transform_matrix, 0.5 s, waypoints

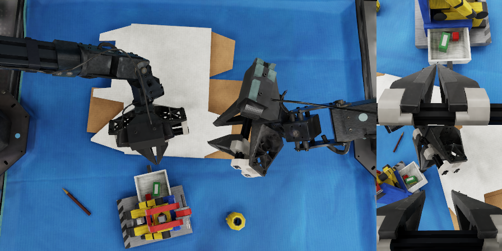R -21 -42 211, 4 72 -69, 93 -27 -23, 34. L -57 76 99, -70 -13 -70, -19 98 0, 0. Camera -129 24 789, 20 -2 -98, 1 -100 2
right matrix: 0.355 0.934 0.041 -0.021 0.636 -0.273 0.722 -0.042 0.685 -0.230 -0.691 0.211; gripper: 0.034
left matrix: -0.692 -0.190 -0.697 -0.057 -0.136 0.982 -0.133 0.076 0.709 0.003 -0.705 0.099; gripper: 0.000

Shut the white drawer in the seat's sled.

right matrix: 0.193 0.979 0.062 -0.002 0.639 -0.174 0.749 -0.054 0.744 -0.105 -0.659 0.209
left matrix: -0.732 -0.210 -0.648 -0.043 -0.153 0.978 -0.144 0.078 0.664 -0.007 -0.748 0.085
